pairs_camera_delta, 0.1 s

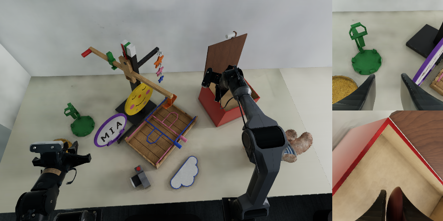R 253 -116 901, 9 1 100, 38 -92 -3, 9. L -319 117 643, -8 -45 89, 100 -5 6, 24. Camera 895, 2 -48 -88

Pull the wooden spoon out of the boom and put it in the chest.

R: position x=+0 y=+3 z=+5 rotation rx=-0.6 ry=+0.1 rz=+0.0 grip=-9 | L: position x=+0 y=+0 z=+0 rotation rx=+0.0 ry=+0.0 rz=+0.0 grip=-1
